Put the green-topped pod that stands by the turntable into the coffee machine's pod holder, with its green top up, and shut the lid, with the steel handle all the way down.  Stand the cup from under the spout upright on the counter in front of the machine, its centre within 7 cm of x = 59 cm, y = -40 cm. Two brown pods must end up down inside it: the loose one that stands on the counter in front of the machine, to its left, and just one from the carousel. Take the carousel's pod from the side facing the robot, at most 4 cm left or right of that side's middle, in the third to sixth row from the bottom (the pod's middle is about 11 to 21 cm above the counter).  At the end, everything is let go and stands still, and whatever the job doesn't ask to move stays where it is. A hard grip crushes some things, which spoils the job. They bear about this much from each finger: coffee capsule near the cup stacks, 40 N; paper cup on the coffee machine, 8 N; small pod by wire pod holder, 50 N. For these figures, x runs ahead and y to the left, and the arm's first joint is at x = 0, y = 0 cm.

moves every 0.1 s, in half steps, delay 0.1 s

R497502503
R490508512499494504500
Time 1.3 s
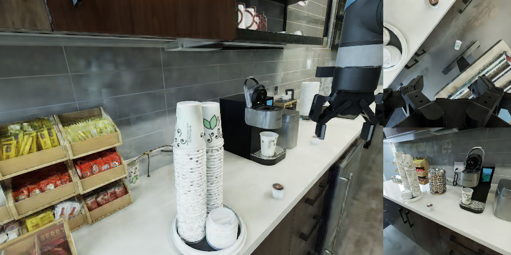C518 R590540354499600501599501485085

R477518525499486509500
R464530543498476513500
R447544560499468520500
R434558577498458524500
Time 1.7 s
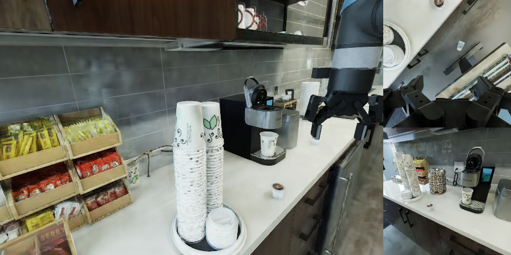C518 R587542357495600501600505492085

R420570591498450530500
R408582604502442535500
R398592611504434541500
R392600618508428546500
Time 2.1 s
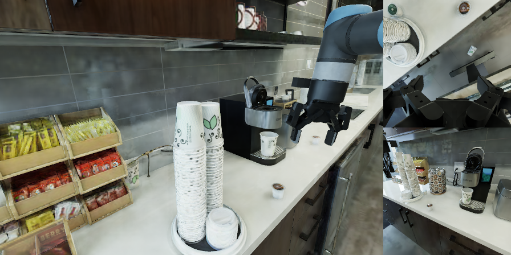C518 R578549367484599499598516510085

R386608620514424550500
R382614621519422553500
R382618619525420557500
R384620614530420559500
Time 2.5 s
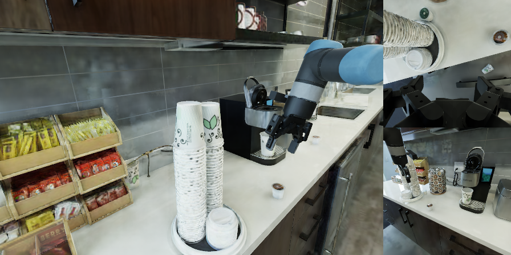C518 R564561382465594496585533541085

R388620607535420562500
R391620599541422562500
R399618590546426562500
R405614579550430561500
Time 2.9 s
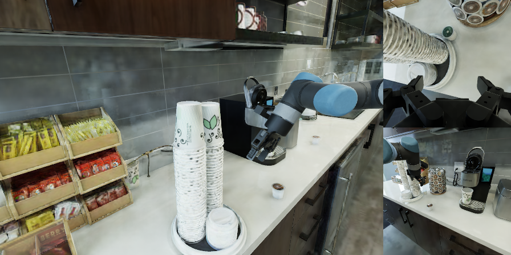C518 R550574395444583493556543571085

R414608569552436560500
R423602558553442559500
R432594548555448557500
R441586536553454553500
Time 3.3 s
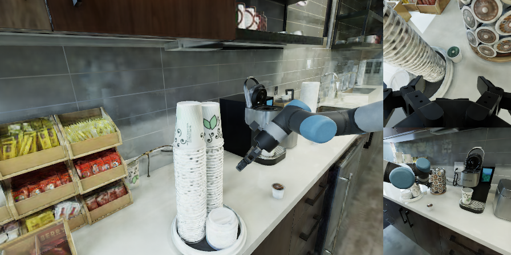C518 R539587405427568491523536591085

R451576528552460549500
R461568521548466544500
R469558513544472539500
R476550509538478533500
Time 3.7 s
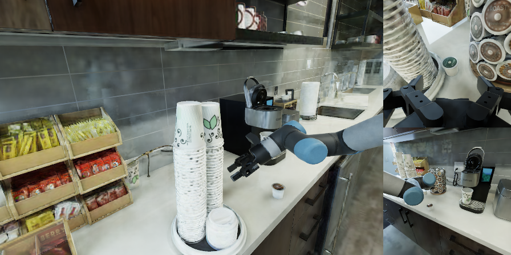C518 R533596409416553491500517599085

R482540504531484527500
R488530502522488520500
R494520500513492512500
R497514499506496506500
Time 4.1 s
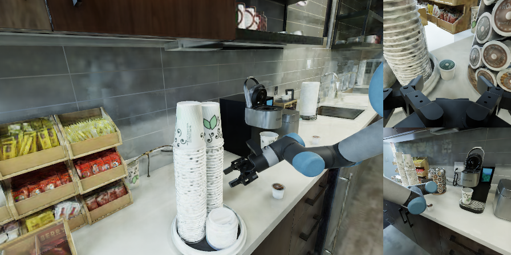C518 R530600410411544491491502600085

R499510498
R501508497
R501506497
R501504497
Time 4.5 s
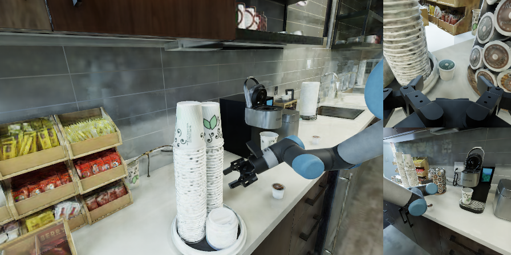C518 R530601410410542491489499599085

R501504497
hold
hold
hold
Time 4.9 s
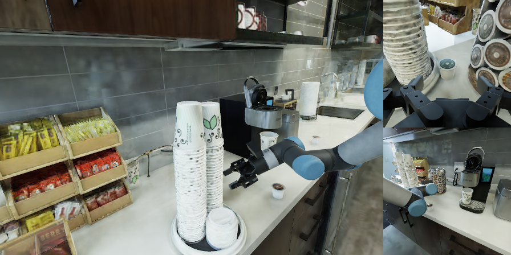C518 R530602410410542491490500599085

hold
hold
R489502498501498502467
R478508497499498503467
R473508497499498503467
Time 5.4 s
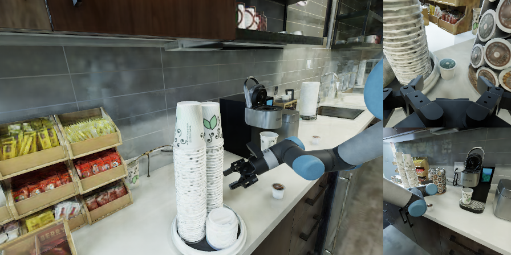C518 R530602410410542490489500599085

R466510495
R462512495499496504476
R464510496501498504491
R462512495501496504500
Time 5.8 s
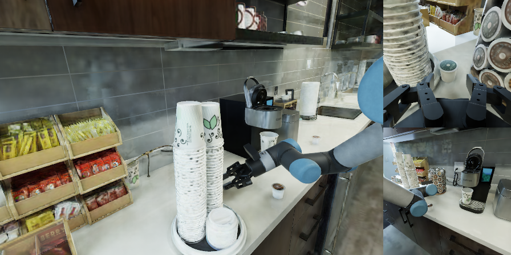C518 R526604409409541489489501599052

R460512495
R464510496
R463512497501496502500
R463512497499496504500
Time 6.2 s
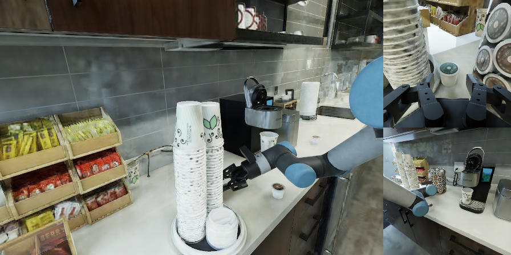C518 R522606408409540489488500599052

R464510496
R464510496
R466510495
R469508496501498502500
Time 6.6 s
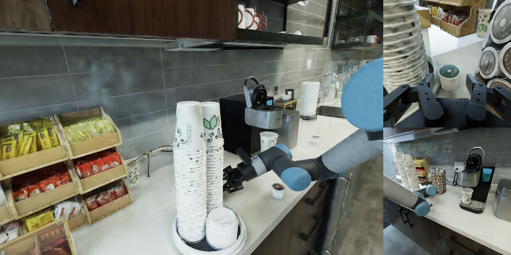C518 R518607408409539487486501599052

R471508496
R473506497501498502500
R475506496
R478506497501498504500
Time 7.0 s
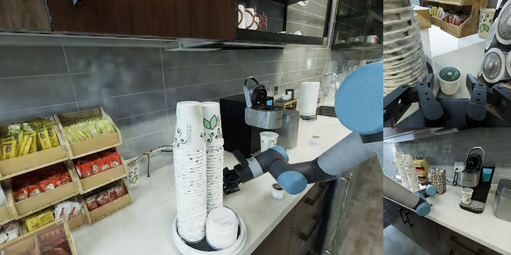C518 R514609407409538487486501599052

R478506497
R480504499
R482504498501498502500
R485502499
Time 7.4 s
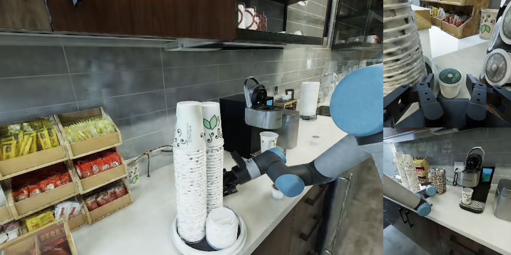C518 R513609407408537486485500599052

R485502499
R487502498
R487502498
R487502498501498502500
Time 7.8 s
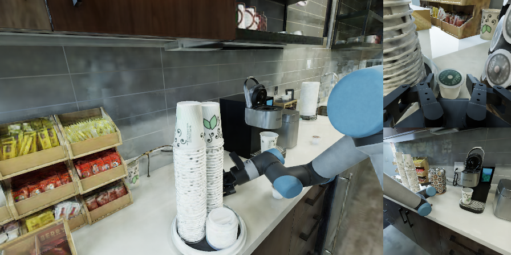C518 R511610407408537486485500599052

R489500500
R489500500
R489500500
R489500500
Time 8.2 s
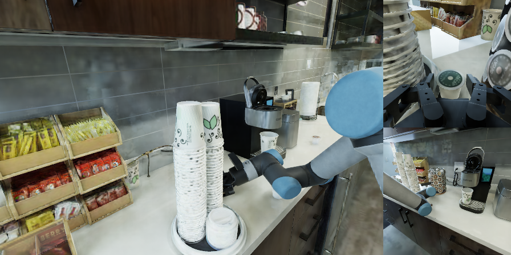C518 R510610406408537485484500599052

R489500500
R489500500
R489502500
R489502500
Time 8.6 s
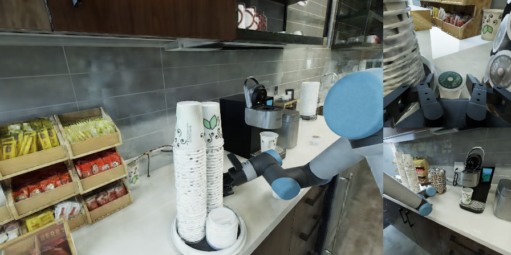C518 R509611406408536485484500599052

R489502500501498502500
R491500499
R493500498
R494498500
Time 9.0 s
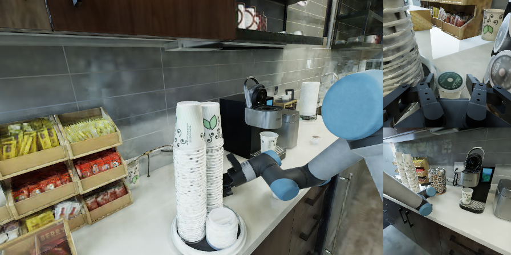C518 R508611406408536485484500599052

R496498499
R496498499
hold
hold
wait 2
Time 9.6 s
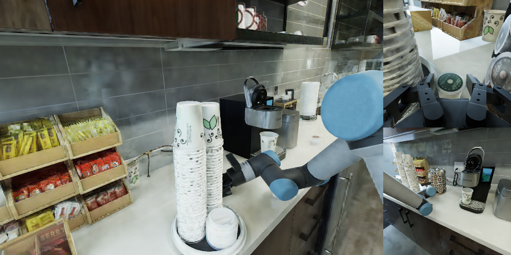C518 R508611406408536485483500599052

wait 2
R502500499500500500478
R500498500500500500478
R500498500500500500478
hold
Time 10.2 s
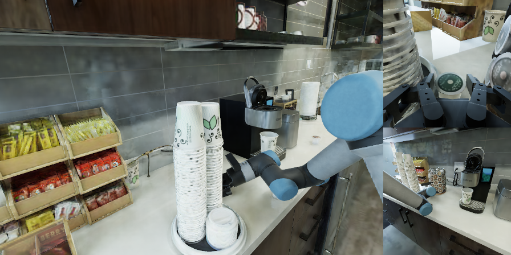C518 R507611406408536485483500599047

R500498500500500500487
R500498500500500500494
R500498500500500500494
R512480509500502500494
R543430529500510500490
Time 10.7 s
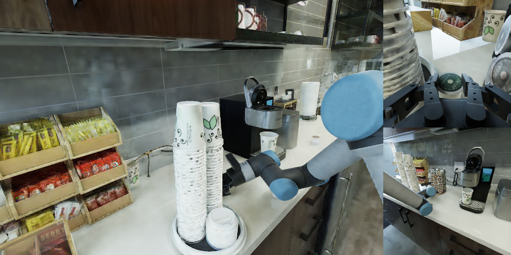C518 R507611406408536484483500599036

R587362552500520500490
R637292567500532500490
R622318556500528500490
R651284547500536500490
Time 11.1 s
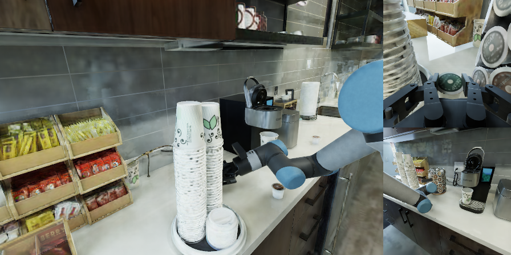C518 R516597411407535491490500600036

R668270529500540500490
R636316517499532498490
R642310500499534498490
R631330487499532498490
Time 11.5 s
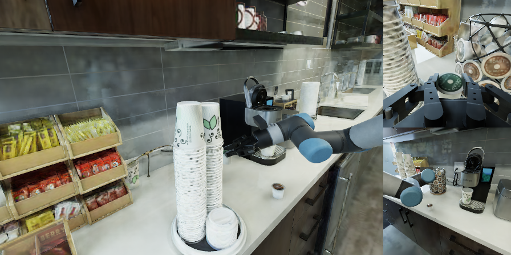C518 R534571416407536504505500600036

R610360481500528500490
R579402482500520500490
R548442487500512500490
R527470492500506500490
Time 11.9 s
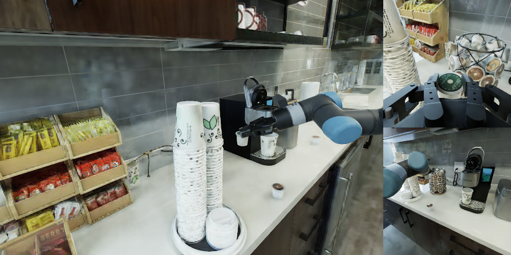C518 R547554415408536515516500599036

R513488495
R508496497
R504498499
hold
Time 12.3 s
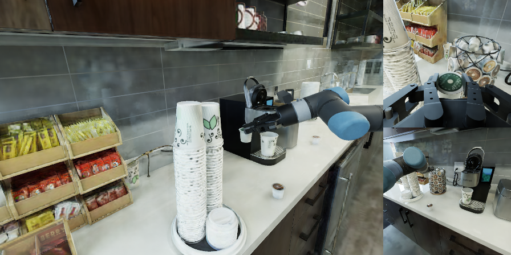C518 R549551414408536517518500598036

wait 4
R503500509500502500490
R515494535499508496490
R535486573497518492490
R559476617497530491490
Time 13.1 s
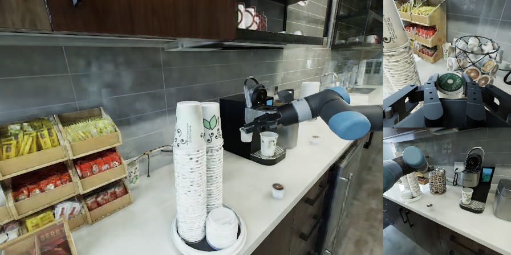C518 R550550415408536518519500598036

R586464660498542488490
R611452696498554488490
R633440720499564492490
R608450676500552494490
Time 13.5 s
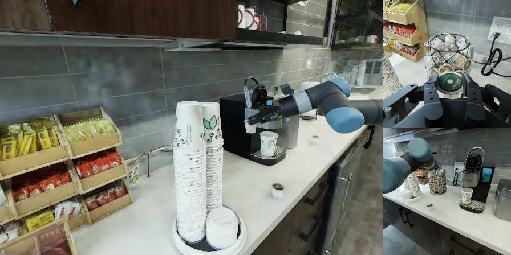C518 R559547432414541531534500594036

R620442680501556497490
R628438677503558503490
R640430681505562507490
R643428672506562511490
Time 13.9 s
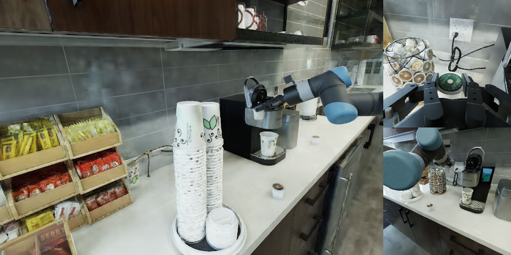C518 R574540454425542551555499583036

R630434649507556512490
R602448612506542511490
R569464573505528507490
R542480544504516505490
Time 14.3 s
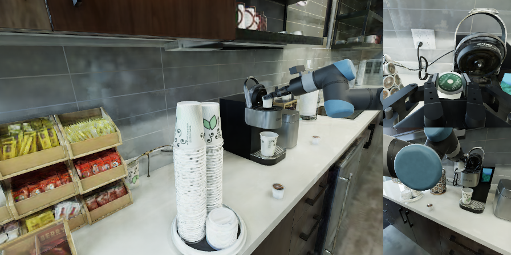C518 R589532472437538568573500568036

R521490524503508501490
R511496513
R505498509
R503500508
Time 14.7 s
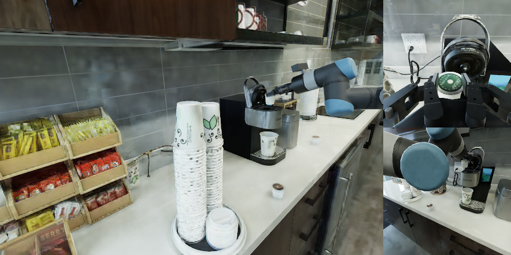C518 R592530476440536571576500565036

R502500506
hold
hold
hold
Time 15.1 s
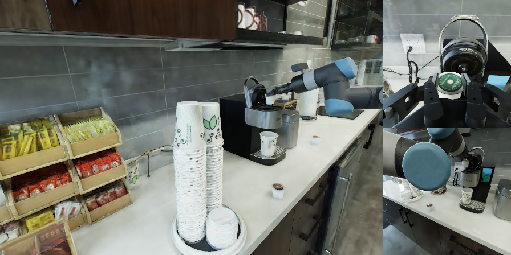C518 R593530476440536571576500564036

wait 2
R501506508
R505510519
R506512521
R506514530
R508516533
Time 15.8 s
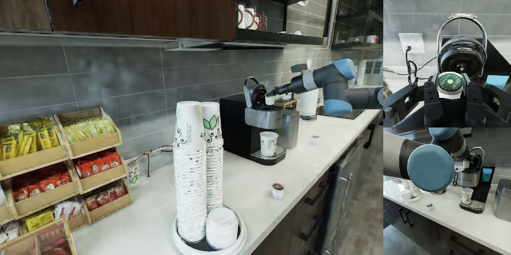C518 R593531478440536571577500564036

R507514531
R508516533
R508518533500502500490
R508516529
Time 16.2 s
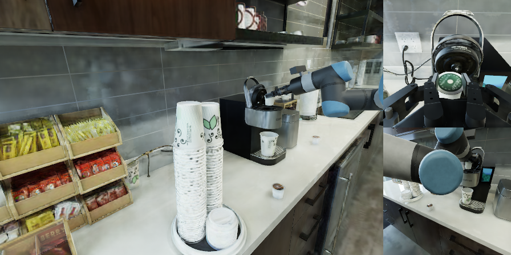C518 R594533482440536571577500564036

R507520525
R505524519
R504526516
R502526512
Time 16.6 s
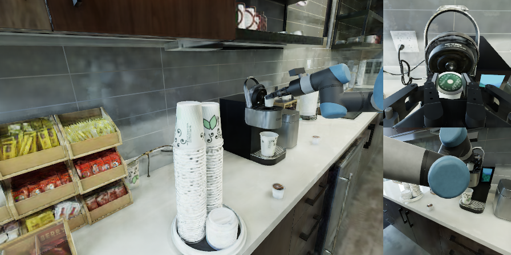C518 R595535485441536572577500564036

R501526508
R499526504
R499524503
R498524501
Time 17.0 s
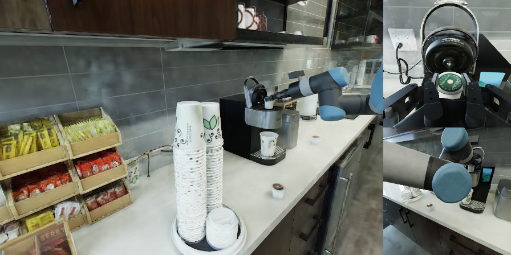C518 R595538487441536572577500564036

R499524498
R499522498
R499520498
R497520499
